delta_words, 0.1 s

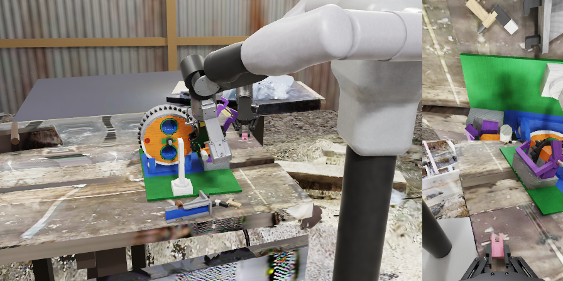R 105 514 1406, -4 52 -85, -100 -1 4, 17. L -6 455 1123, 6 85 52, -96 18 -20, 46. Camera 531, 0 36 93, 100 0 0

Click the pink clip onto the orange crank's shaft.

R right 2 down 1 tipaway 0 close 17 L right 0 tipaway 0 close 46
